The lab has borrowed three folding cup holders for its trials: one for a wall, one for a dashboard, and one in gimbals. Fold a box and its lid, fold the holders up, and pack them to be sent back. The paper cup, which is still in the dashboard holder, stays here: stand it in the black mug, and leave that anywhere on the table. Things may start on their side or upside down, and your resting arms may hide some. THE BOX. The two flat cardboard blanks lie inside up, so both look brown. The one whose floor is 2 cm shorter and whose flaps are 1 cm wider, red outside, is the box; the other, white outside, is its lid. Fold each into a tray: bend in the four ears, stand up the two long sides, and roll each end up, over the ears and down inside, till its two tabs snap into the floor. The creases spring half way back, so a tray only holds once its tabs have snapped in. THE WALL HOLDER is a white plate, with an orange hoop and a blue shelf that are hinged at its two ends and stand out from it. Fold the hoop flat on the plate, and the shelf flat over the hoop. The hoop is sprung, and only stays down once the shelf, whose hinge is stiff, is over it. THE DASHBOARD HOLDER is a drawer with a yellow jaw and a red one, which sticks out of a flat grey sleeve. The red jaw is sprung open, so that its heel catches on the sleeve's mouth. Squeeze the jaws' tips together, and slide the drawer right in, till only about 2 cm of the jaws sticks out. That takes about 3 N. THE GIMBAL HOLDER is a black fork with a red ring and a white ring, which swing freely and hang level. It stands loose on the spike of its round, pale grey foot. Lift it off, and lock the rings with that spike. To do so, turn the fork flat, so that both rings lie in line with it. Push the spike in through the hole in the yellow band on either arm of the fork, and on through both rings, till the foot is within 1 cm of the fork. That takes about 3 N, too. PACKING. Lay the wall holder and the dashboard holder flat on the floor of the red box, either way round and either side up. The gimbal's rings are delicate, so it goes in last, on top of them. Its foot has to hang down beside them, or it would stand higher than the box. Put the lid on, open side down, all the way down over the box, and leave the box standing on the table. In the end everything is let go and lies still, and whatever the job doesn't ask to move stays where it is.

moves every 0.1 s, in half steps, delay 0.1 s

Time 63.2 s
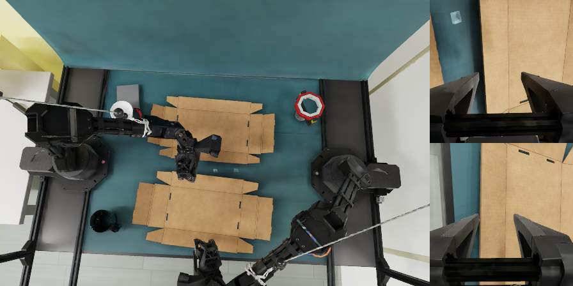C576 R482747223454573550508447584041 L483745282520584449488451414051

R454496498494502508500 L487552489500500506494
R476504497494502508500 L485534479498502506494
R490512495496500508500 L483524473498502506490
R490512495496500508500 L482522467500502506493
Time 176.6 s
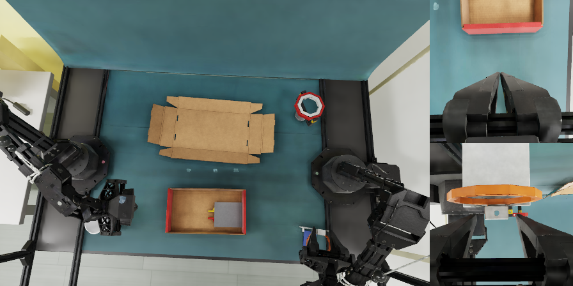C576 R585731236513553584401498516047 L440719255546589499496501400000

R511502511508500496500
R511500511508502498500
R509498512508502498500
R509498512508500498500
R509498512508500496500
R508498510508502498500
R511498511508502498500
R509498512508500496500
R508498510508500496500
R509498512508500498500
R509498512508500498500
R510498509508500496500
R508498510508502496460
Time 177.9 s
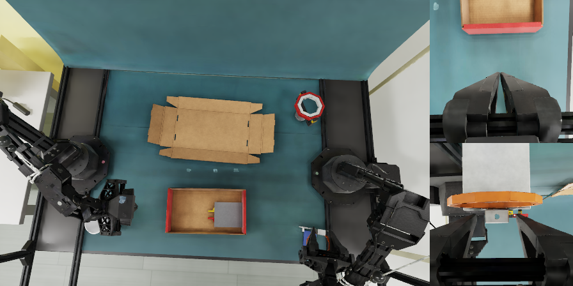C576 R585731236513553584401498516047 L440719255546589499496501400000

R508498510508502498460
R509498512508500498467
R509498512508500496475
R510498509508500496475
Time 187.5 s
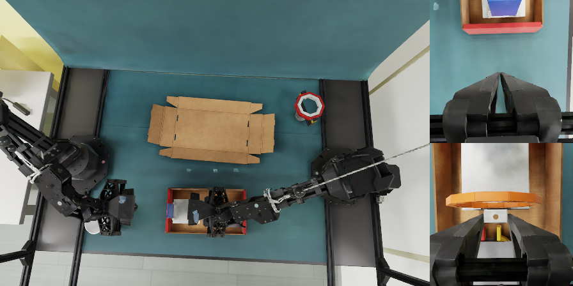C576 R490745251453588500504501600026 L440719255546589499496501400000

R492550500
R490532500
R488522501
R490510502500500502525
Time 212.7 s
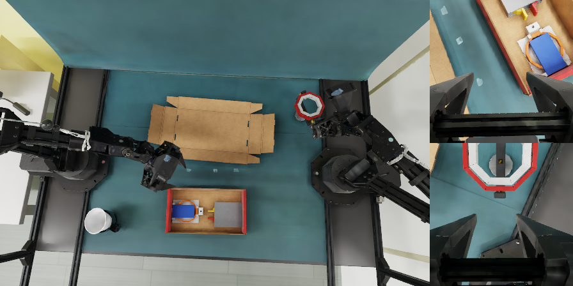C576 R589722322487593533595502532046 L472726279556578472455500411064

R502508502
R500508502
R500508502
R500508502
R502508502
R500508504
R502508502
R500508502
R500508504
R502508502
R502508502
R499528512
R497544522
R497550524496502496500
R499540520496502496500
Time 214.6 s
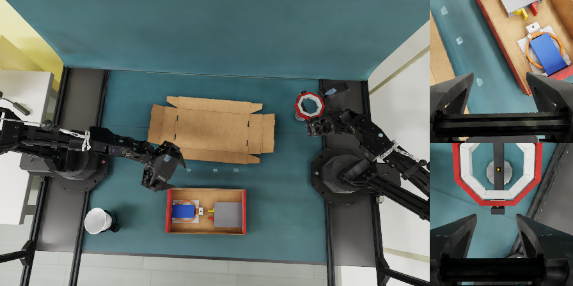C576 R588731326487593534595502531046 L472726279556578472455500411064

R500522506
R500522506
R502524506
R502526506494500496500
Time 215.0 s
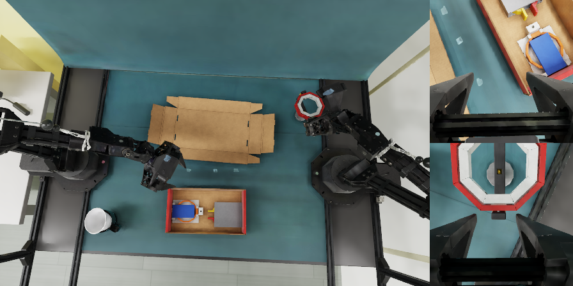C576 R587733327487593533595502531046 L472726279556578472455500411064

R502522506
R502516504496500498460
R502512502496500498460
R502512502496500496468
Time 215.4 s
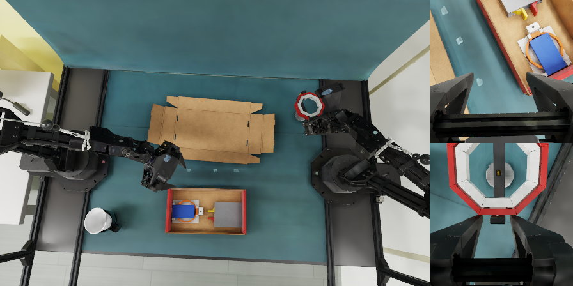C576 R587735328487594533595502532024 L472726279556578472455500411064

R502510502496502496485
R502510502496502498485
R502510502496500496485
R502510502
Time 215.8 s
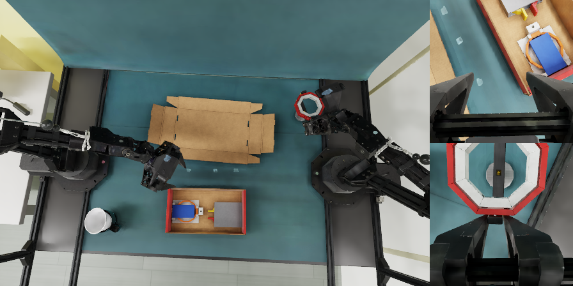C576 R587735328487594533595502531015 L472726279556578472455500411064

R502510502
R502510502
R502510502
R502510502
R502510502
R502510502
R502510502
R502510502
R502510502
R502510502
R502510502
R502510502
R502510502
R502510500
R502510500
R502510500
R502490498
R502470498
R493474470498486498490
R481484447502470502490
R480492457502472502490
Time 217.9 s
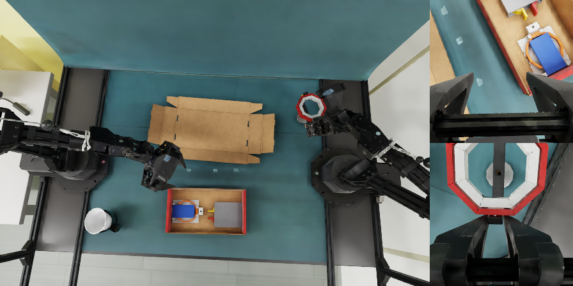C576 R588732324487594531594501535015 L472726279556578472455500411064

R483502449500470500490
R485502437500466498490
R480502425498456498490
R480502423498454498490
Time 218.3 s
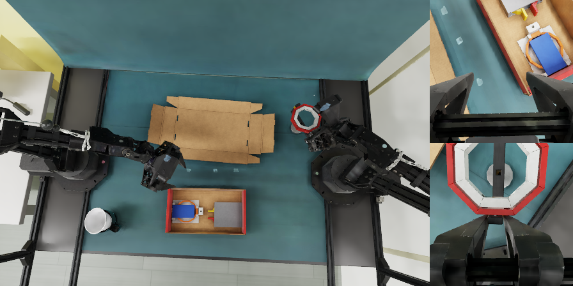C576 R584731314480594529585502553015 L472726279556578472455500411064

R484502425500456498490
R484504427500456498490
R486502429502456498490
R487502431502456496490
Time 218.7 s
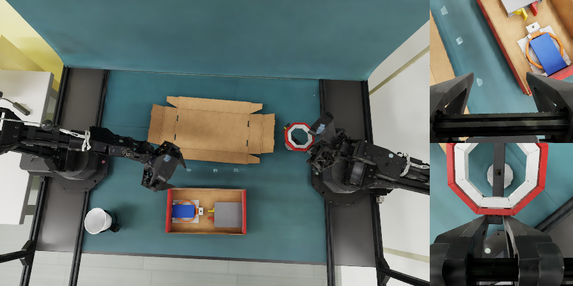C576 R581731300473593522568502573015 L472726279556578472455500411064

R487502433502454496490
R489502434502454496490
R489502436504456498490
R489502436504456498490
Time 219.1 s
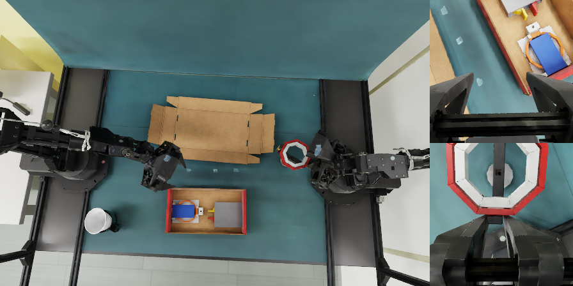C576 R578731288468594514546502589015 L472726279556578472455500411064

R487502437504456498490
R487502439504458498490
R485500437504458500490
R483498435502456500490
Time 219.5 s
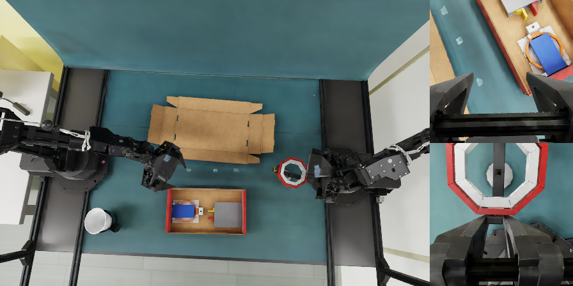C576 R577732276465594506521501598015 L472726279556578472455500411064

R484494457502472500490
R487492479502488500490
R492464492
R492442494
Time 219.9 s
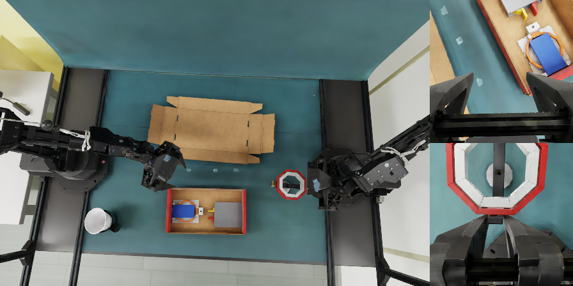C576 R576731270465594502507500600015 L472726279556578472455500411064

R494436494
R494454494
R494460494
R494462494
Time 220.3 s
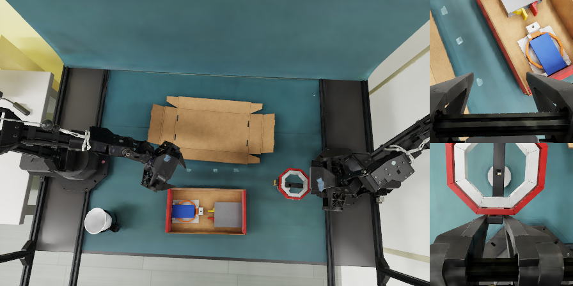C576 R576723270466594502507500600015 L472726279556578472455500411064

R494462494
R494466494
R494470494
R494474494
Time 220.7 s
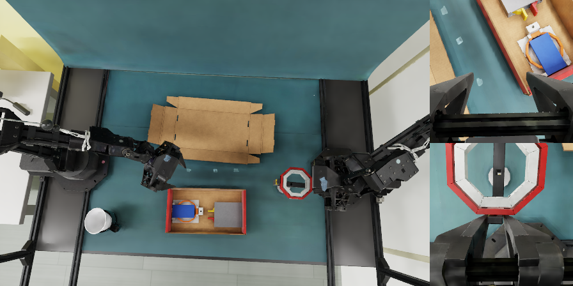C576 R576719270466594502507500600015 L472726279556578472455500411064

R494474496
R494474494
R494476494
R494482494
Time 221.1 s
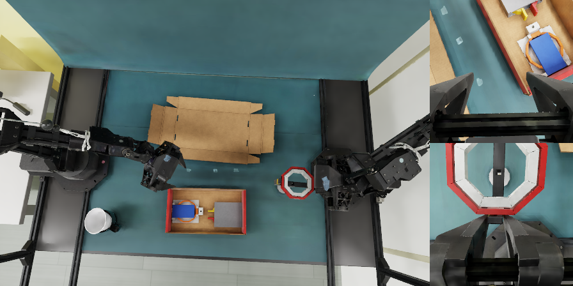C576 R576716270466594502507500600015 L472726279556578472455500411064

R492486496
R494490496
R492492496
R492492496
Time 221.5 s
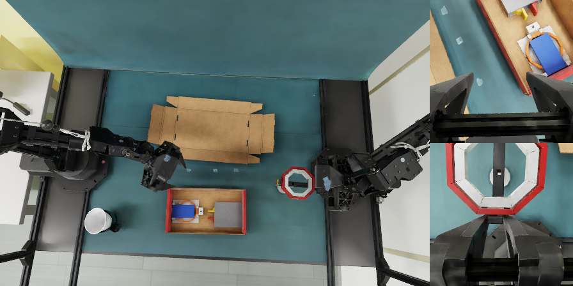C576 R576715270466594502506500600015 L472726279556578472455500411064

R492492496
R492492496
R492492496
R492492496
R492492496
R492492496
R492492496
R492492496
R480490497500508490490
R468488500501520476490
R460490506498530468490
R458492506494530466490
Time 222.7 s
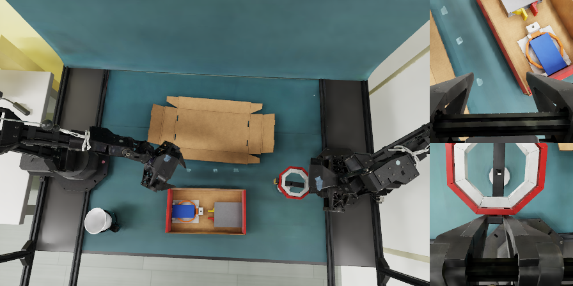C576 R574714270474596504512499599015 L472726279556578472455500411064

R454490506488528467490
R452490508484528467490
R448490511478528469490
R445490513475528473490
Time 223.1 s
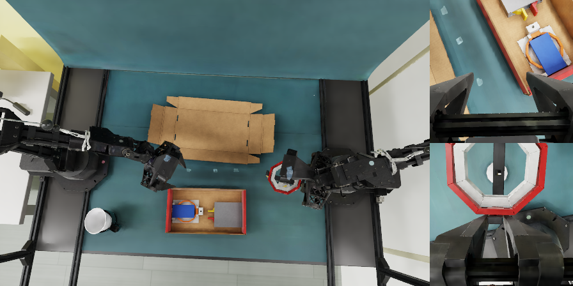C576 R566713272495600500529501596015 L472726279556578472455500411064

R443488517471526477490
R443488521469524478490
R441488523463522482490
R439488527461522486490
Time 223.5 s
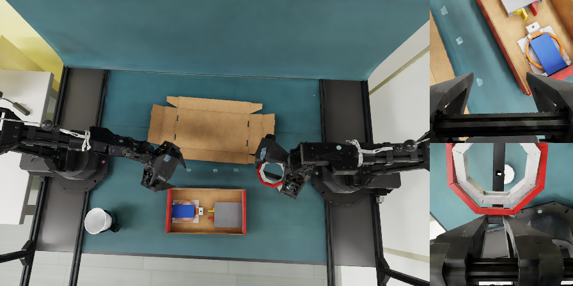C576 R557712275510598483544511589015 L472726279556578472455500411064

R437488531457520490490
R440486533456518494490
R442486537456516498490
R442486539456516500490
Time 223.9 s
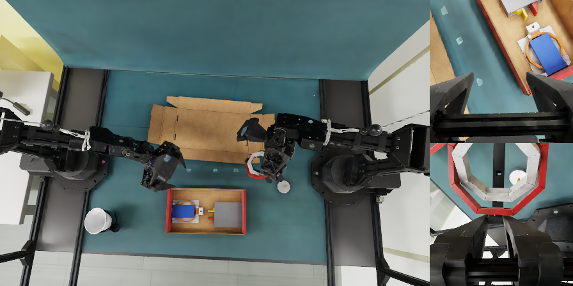C576 R546711281514590459555528579015 L472726279556578472455500411064

R442486543454514506490
R444484547454514510490
R446484551455514514490
R448484551455512516490
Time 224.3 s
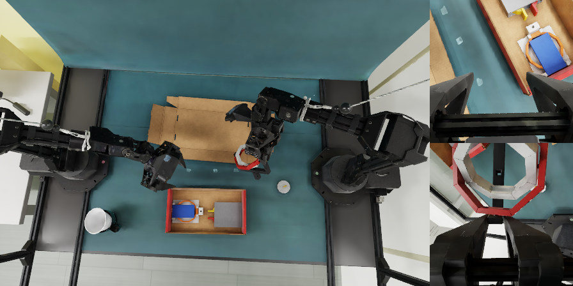C576 R537711290508576436561547564015 L472726279556578472455500411064

R449484555455512520490
R451482557457512524490
R455480562459512528490
R459480562461512530490
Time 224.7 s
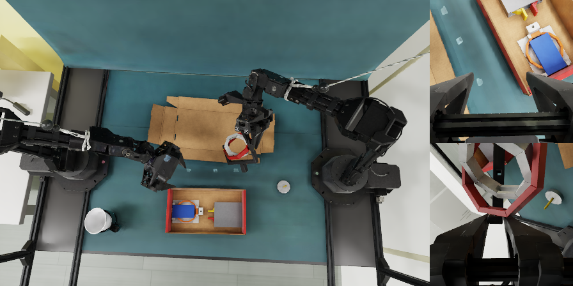C576 R528711300497558418560566545015 L472726279556578472455500411064

R465480560466510532490 L530498499506498496500
R471480554472510531490 L562496497513494489500
R474480547475508529490 L578492490517492487500
R476480545477508529490 L585490486515494483500
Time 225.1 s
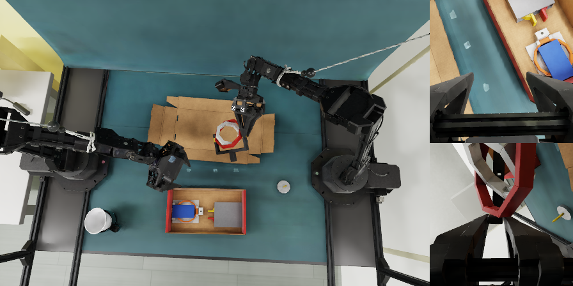C576 R523711310485540410552581527015 L478727279559578478459505409064

R476478547480508531490 L587492488515496479500
R478478549482508531490 L588492492513494477500
R483476551482508533490 L588492492509494478500
R483478553484508535490 L590492490505496476500
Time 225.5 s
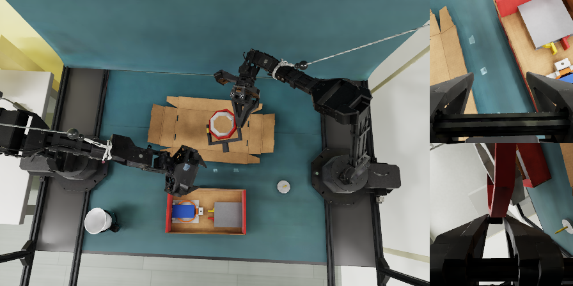C576 R519712318476526406542590514015 L492727278567573487466515407064

R485476551486508535490 L586490490503498476500
R487478553488510537490 L586490490501498476500
R489476555488510539490 L587494488497500474500
R491476553490508537490 L585494488495502476500
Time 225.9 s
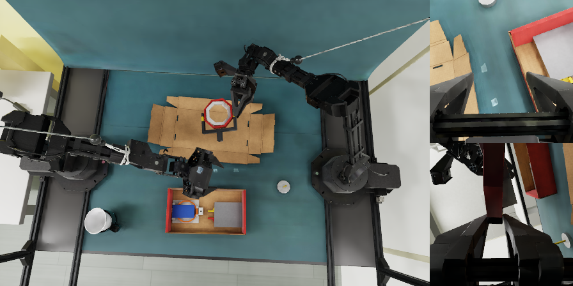C576 R516712327469513406527596504015 L506727277576564490471520406064

R491476555492508536490 L586492490491502476500
R493476554492510538490 L580492492489504479500
R500476546495510530490 L562492495493508482500
R500500500500500500490 L500500500500500500500
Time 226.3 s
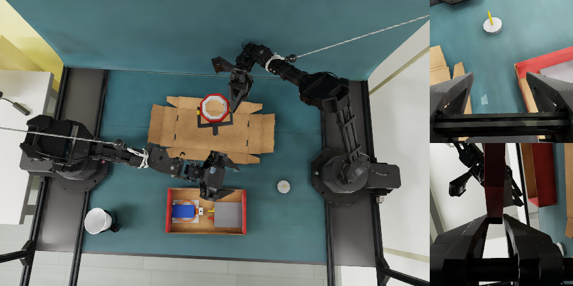C576 R513714331467506406517598500015 L519728275583554487475516405064

R500500500500500500490 L500500500500500500500
R506496496 L502494496
R504484496498502506490 L506486496
R504480496500502508490 L506488496
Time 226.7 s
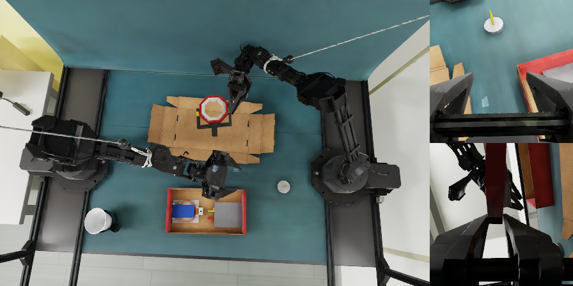C576 R513717331468506406519598500015 L519730276583555487475515404064

R504476500500502508490 L506488494
R502474498500500508490 L506488496
R504472500500500510490 L506488496
R504474500500500508490 L506486496
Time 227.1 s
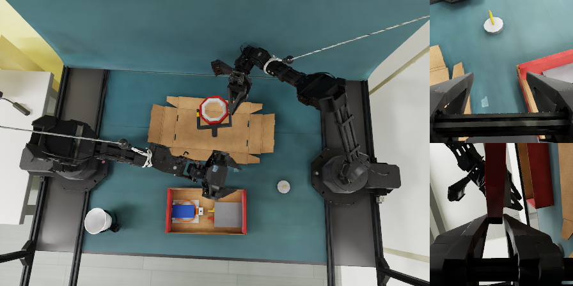C576 R513718330467506406520598499015 L520730276583555487476515404064

R504474498500500508490 L506486496
R504474500500500508490 L504486496
R504474500500502510490 L502490498
R504474500500502510490 L502494498
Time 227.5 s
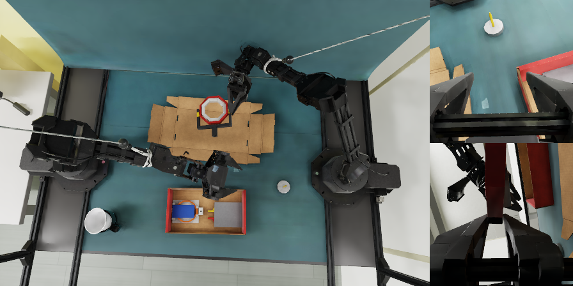C576 R513718330467506406520598499015 L520730276583554487475515404064

R502472500500500510490 L502492498
R502472500500500508490 L500494498
R502472500500500508490 L500494498
R504470494500514508490 L502494498
R505468488500528508490 L500494498
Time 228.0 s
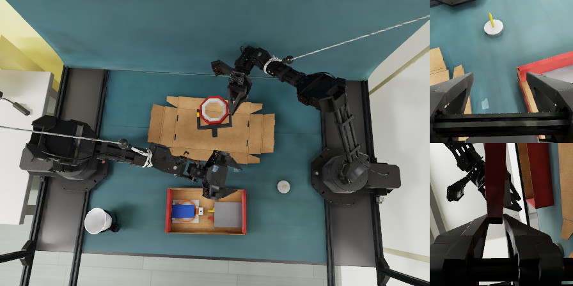C576 R513718330467506406520598499015 L520730276583554487475515404064

R508462496505534514490 L530486497496504490500
R506456510507534518490 L560480495491506482500
R507460514505528518490 L568480497489508481500
R507462514505526516490 L574488506487508483500
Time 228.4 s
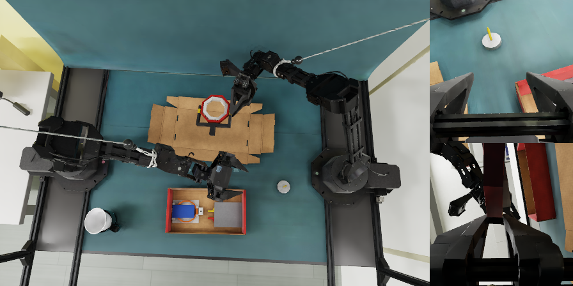C576 R514718330451505413518598496015 L526727274586548483473513405064

R507462514507526518490 L580492508487510483500
R507462514507526518490 L574494506489512485500
R507462516507526518490 L574498506487514487500
R507464516507528518490 L576506506487516489500
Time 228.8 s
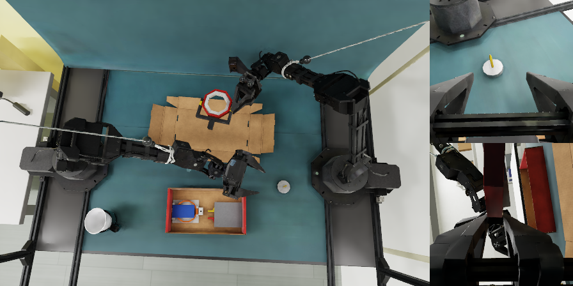C576 R515718332439505421513599496015 L539727274589537473468508405064

R507464514507526516490 L570506507490516491500
R507464514507526516490 L571512509492518490500
R507464516507528516490 L575514508492520490500
R509466516507526516490 L569514511492518492500
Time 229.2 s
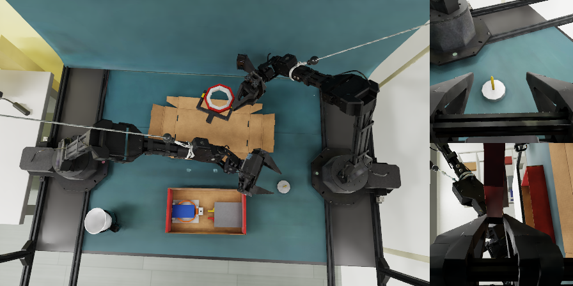C576 R515717335428503431508600496015 L552729273587530461458502409064

R509466516507528516490 L556522505496510494500
R509466516507528516490 L544526498
R507466516507526516490 L534526490
R506466510507516514490 L522510493
